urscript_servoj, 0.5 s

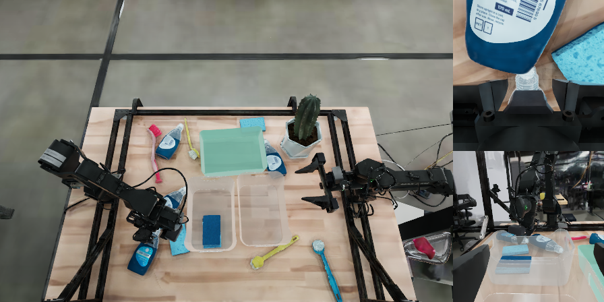R joints 2 5 1 5 -5 3, -23 -215 211, -11 99 3, 99 12 -4, 80. L joints -23 92 41 -41 17 89, -134 266 18, -26 10 -96, -38 -93 0, 57. Camera -297 13 1043, 42 0 -91, 0 -100 0
servoj([0.0408, 0.0879, 0.0254, 0.0797, -0.0808, 0.0534]) # right
rq_move(0) # right
servoj([-0.3969, 1.6116, 0.7198, -0.7101, 0.2886, 1.5533]) # left
rq_move(74) # left

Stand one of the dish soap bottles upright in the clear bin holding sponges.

servoj([-0.3971, 1.6128, 0.7141, -0.6999, 0.2886, 1.5551]) # left
rq_move(255) # left
